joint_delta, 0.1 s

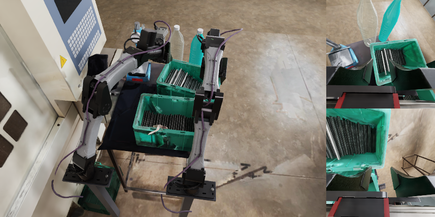R joints -3 125 141 -85 14 1, 440 -294 217, 33 -26 -91, -15 -96 22, 62. L joints -25 125 123 -24 5 -9, 552 -54 245, 77 -46 -43, -43 -88 19, 51. Camera -326 -149 956, 61 8 -79, 13 -99 0

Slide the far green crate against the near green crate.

R504512477575560497501 L503523516437461459501
